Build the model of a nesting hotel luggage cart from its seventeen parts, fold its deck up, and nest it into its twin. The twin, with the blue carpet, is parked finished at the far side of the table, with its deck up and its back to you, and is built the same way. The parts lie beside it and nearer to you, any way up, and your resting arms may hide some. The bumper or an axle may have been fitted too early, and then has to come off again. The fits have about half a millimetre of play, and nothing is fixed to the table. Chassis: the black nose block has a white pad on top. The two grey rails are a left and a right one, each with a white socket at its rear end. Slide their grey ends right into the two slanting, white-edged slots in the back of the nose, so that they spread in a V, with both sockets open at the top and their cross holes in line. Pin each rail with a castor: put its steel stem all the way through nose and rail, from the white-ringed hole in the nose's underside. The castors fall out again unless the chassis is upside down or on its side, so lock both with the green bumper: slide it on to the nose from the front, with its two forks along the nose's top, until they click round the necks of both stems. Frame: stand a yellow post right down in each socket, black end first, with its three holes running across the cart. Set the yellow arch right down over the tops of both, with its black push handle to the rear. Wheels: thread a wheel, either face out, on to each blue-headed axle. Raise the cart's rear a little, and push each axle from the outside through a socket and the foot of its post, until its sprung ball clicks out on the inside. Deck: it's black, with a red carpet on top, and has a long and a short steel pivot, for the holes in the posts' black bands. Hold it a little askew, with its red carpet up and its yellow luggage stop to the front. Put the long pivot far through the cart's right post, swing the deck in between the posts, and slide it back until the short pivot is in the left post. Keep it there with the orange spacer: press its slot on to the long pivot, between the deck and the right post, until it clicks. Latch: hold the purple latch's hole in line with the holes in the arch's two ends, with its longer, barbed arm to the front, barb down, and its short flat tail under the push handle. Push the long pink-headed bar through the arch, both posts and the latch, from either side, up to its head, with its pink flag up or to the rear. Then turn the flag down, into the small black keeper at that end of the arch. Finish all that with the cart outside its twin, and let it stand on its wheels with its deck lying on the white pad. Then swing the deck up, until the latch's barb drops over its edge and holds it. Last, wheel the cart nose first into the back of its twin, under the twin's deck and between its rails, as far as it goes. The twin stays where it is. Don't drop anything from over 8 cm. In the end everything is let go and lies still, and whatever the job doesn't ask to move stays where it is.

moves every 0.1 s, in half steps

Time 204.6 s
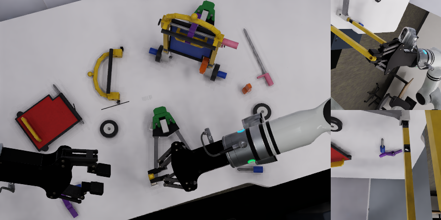C575 R495687266410534474529504404010e601649245 L480653261593535488535424555037e416615221

R501506502
R500504500
R500504500
Re507494512
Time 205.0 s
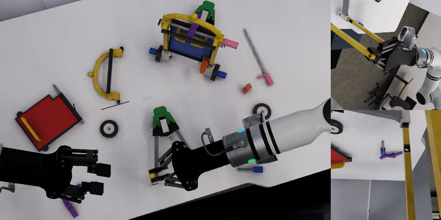C575 R495688266410534474529504404010e601649245 L480653261593535488535424555037e416615221

Re507494512
hold
hold
hold
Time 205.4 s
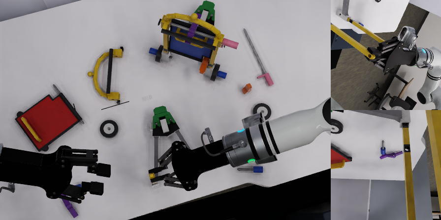C575 R495688266410535474529504404010e602648246 L480653261593535488535424555037e416615221

hold
hold
hold
hold
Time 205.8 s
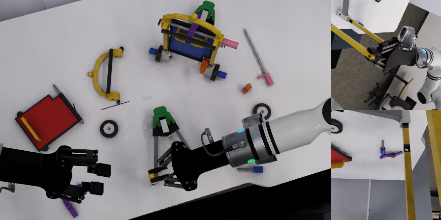C575 R495688266410534474529504404010e602648246 L480653261593535488535424555037e416615221

R500512500
R499522502
R498526499
R498524499
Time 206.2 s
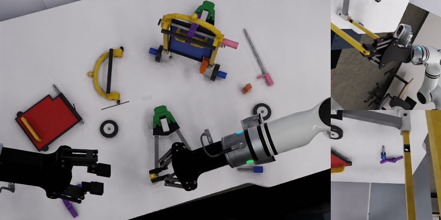C575 R495693266410535474529504404010e601648246 L480653261593535488535424555037e416615221

R498520499
R498514501e499496512
R496510499e503494513
R499508502
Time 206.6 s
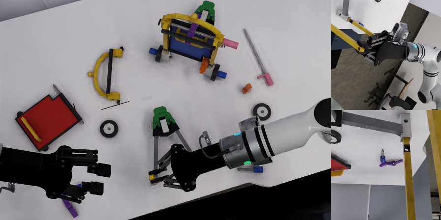C575 R495696266410534474529504404010e600648248 L480653261593535488535424555037e416615221

R501508502
R500508500
hold
hold
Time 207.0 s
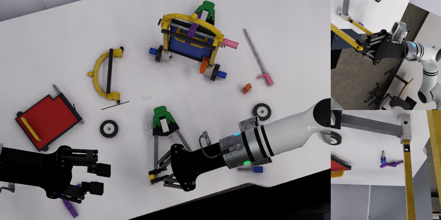C575 R495696266410534474529504404010e600648248 L480653261593535488535424555037e416615221

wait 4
R502502501501500498514
R502502501501500498510
R502500501500500500508
R498494501
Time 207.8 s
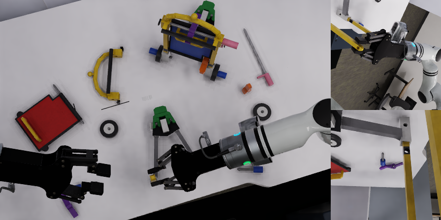C575 R495697266410535474529504404019e600648248 L480653261593535488535424555037e416615221

hold
hold
hold
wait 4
R515494504 L498506506513502504486
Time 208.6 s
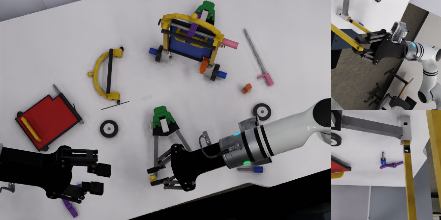C575 R495696267410534474529504404019e600648248 L480654261593535488536424554035e415615221

R531488509 L496512513526504509486
R548486513 L493522525547508517490
R554484515 L491530533564514524500
R554478513493502494500 L487536538576520533500
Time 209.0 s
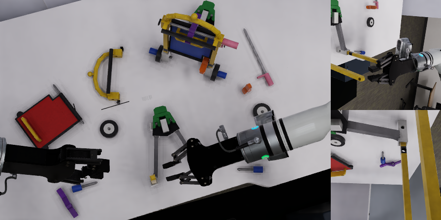C575 R503693269410534474529502404019e605646248 L479658266586550497550415518023e413614217

R551474510488504490500 L486540544581522539500
R534476503485504487500 L485540546580526541500
R519482499483506485500 L485540546579530545500
R507492498493504490500 L485538546576536548500e500516477
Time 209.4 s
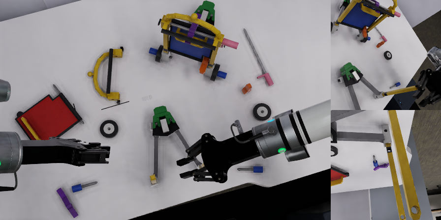C575 R509688269412538473525489404019e611643249 L476666276569571516570441461023e411613211

R506500500 L485538546573538551500e503522480
R504504499 L487538546568540554500
R502504501 L488538544566542556500
R502504501 L488538544560544560500
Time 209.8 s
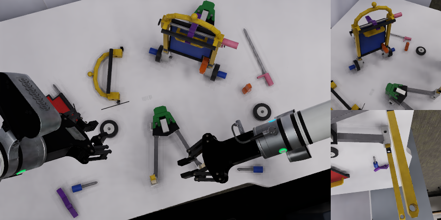C575 R509688269412539473525489404019e612642249 L473674285546581536565498424023e412616209

R502504501 L488540544557544564500
L490542551555552565500
L490548551550556566500
L489558555546560567500
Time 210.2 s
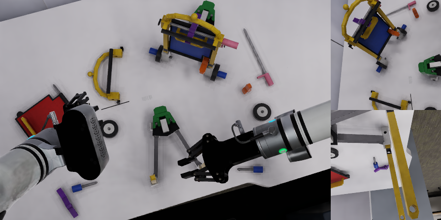C575 R509688269412540473524489404019e612642249 L470685294524581554520550416023e414620211

L491566556540566565500
L490572557534566565500
L490574559532566565500e527528522
L492576558531568567500e530530525
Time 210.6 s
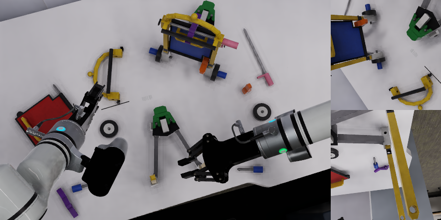C575 R509688269412540473524489404019e612642249 L467700306515575564453562437023e419626215

L491578556529566568500
L495578557526564572500
L496576559525562573500
L500568552521556566500
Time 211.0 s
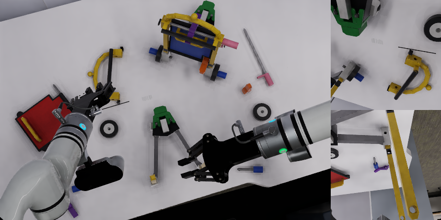C575 R509688269412540473524489404019e612642249 L464716317507569572408532479023e428632221

L500560546519550559500
L504542532513536543500
L505532518506524531500
L507514510503512513500
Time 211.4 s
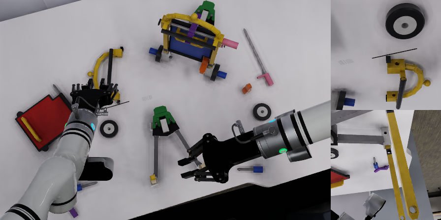C575 R509688269412540473524489404019e612642249 L463724323505565576400506502023e436637224

L503504505501504504500
L504500501
hold
hold
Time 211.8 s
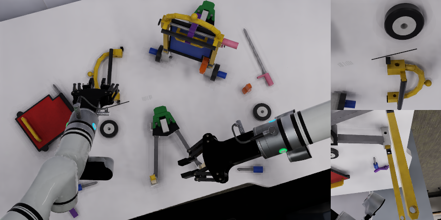C575 R509688269412540473524489404019e612642249 L463724323505565576400505503023e438638225

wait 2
L507516498
L516534496
L522546496
L523546498
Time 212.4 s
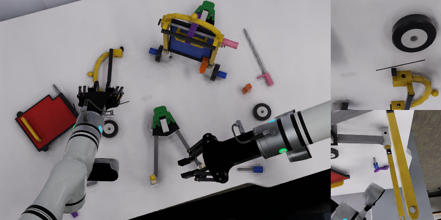C575 R509688269412540473524489404019e612642249 L466731324505564576400504503023e444642224

L516532502
L511520505
L504512509
L506512510
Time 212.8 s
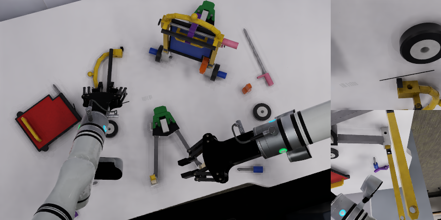C575 R509688269412540473524489404019e612642249 L467735325505565576400505502023e451645224

L507510506500502500492
L505506504500502500492
L503504505500500500494
L500504506
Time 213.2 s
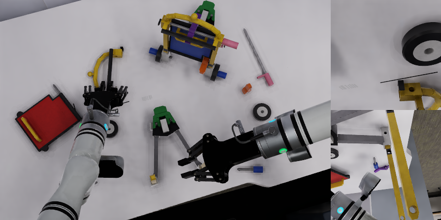C575 R509688269412540473524489404019e612642249 L467736326505565576400505502015e455645225

L505504505
L503504505e503490518
L503504505e502488523
L495502509503504505500
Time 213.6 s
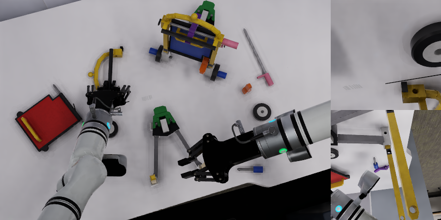C575 R509688269412540473524489404019e612642249 L468737327505565576400506502015e456644227

L494502507
hold
L502500501499502502485
L498500501500500500485
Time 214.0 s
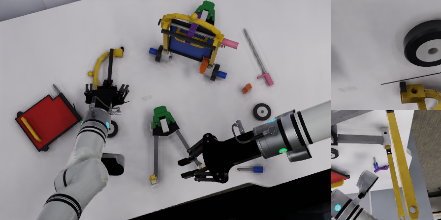C575 R509688269412540473524489404019e612642249 L468737327505564576400504503009e457643229

L500500500501498498492
L500500500499502502492
L500500500500500500492
hold
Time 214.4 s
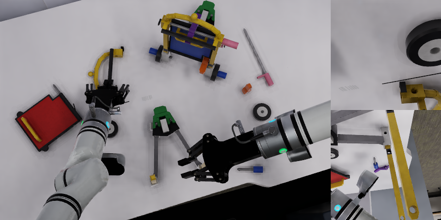C575 R509688269412540473524489404019e612642249 L468737327505564576400505503009e457643229

hold
hold
hold
R494490507489504501500 L498482499
R489482516481508503500 L498462499
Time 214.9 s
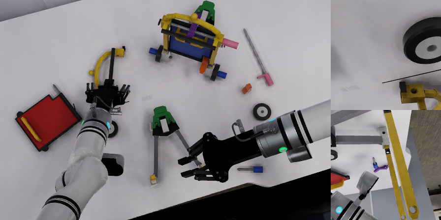C575 R509687270412538473522484404019e612642250 L468735328506564577400502506009e454643228

R477466529467514505500 L495446488499500502492
R467456537455518506500 L496440470497506512492e396450508
R458442546444520507500 L498434427493522533492e382434505
R455436552435522509500 L493428396492534552492e388430498
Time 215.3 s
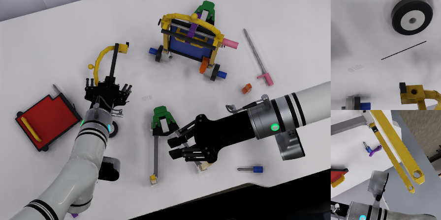C575 R503678279407526475510451413019e607642255 L471722321506564577402487518009e438635228

R460440547443518509500 L494424386497544557492
R465450538450512509500 L500418396503552557492
R474462526465506507500 L512426410510560553491
R481472517476504506500 L521434419514564545492e443460459
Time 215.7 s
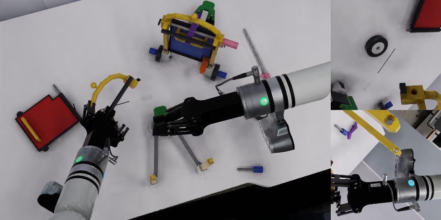C575 R497670286404514477506427432019e601641261 L473707300511564576430451552009e423623225

R490486507489502503500 L528444423518564540492e446474439
R496494501 L530454423519560534492
R498496499 L534456422524560534492
R498496499 L534454422528560535492
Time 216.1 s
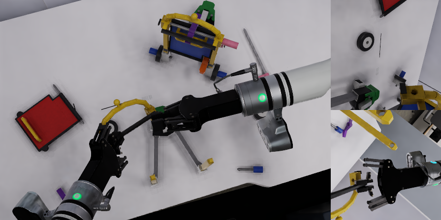C575 R496669287403512477506425434019e600641261 L480697285529557577474427564009e414619211

R498496499 L535456420532558534492
R498496499 L534456422536556535492
L536456421540552534492
L540452422545550531492
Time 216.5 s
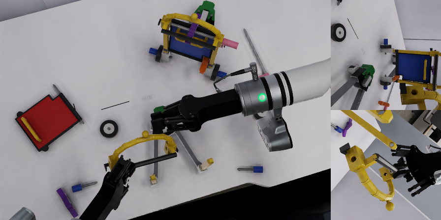C575 R496669287403512477506425434019e600641261 L488687269547545576516411543009e411617194

L553456436554536515492
L565458452559522496492
L571466476550508477492
L566474495539500465492
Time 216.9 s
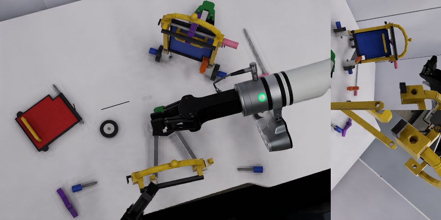C575 R496668287403512477506425434019e600641261 L499681262558514581513401508009e419628184

L546492507525498472492
L533506507518498480492
L515520506509498490492e550542493
L508526502e539528488
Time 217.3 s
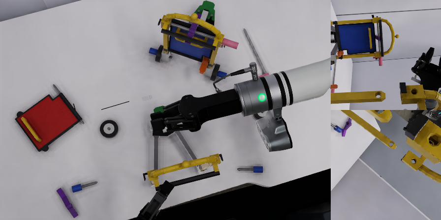C575 R496668287403512477506425434019e600641261 L504683263558499582501400498009e430640184

L500516500
L502504501
L501496502
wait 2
L499502502
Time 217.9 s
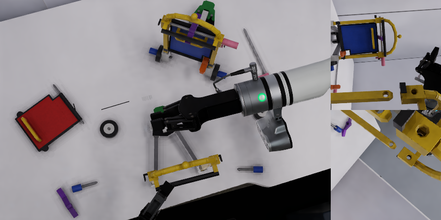C575 R496668287403512477506425434019e600641261 L504685263557499582501400497009e432641182

L499506502
L500508500500498500492
L500506500e522508475
L500506500502496501492e523508469
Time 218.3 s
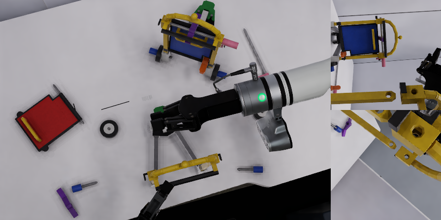C575 R496668287403512477506425434019e600641261 L504686263556498583501400497009e434642181

L501510498
L502506499
L499504502
L499504502e516504481
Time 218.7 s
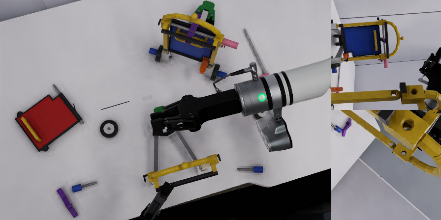C575 R496668287403512477506425434019e600641261 L504687263555498583501400497009e436643179

L499504502e519504478
L501508498
L501506498
L500504500
